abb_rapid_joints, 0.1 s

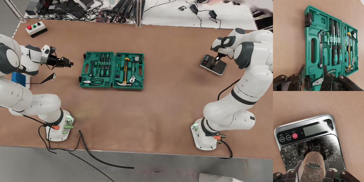R joints -11 24 -4 -121 3 145 -63, 560 -671 57, 0 -1 -100, 72 -69 1, 45. L joints 7 -6 9 -156 -62 128 62, 395 494 141, 23 -69 -69, 1 -70 71, 39. Camera -257 -22 1172, 41 0 -91, 5 -100 2
T_ROB_R: MoveAbsJ [-11.4,24.3,-4.0,-121.1,2.6,145.1,-63.2], vmax, fine, tool0;
T_ROB_R: g_MoveTo 45.2;
T_ROB_L: MoveAbsJ [6.9,-6.3,9.5,-155.9,-62.3,127.7,61.9], vmax, fine, tool0;
T_ROB_L: g_MoveTo 38.6;

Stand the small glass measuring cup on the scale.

T_ROB_R: MoveAbsJ [-11.5,24.2,-3.9,-121.0,2.9,144.7,-63.4], vmax, fine, tool0;
T_ROB_R: g_MoveTo 74.2;
T_ROB_L: g_MoveTo 38.8;
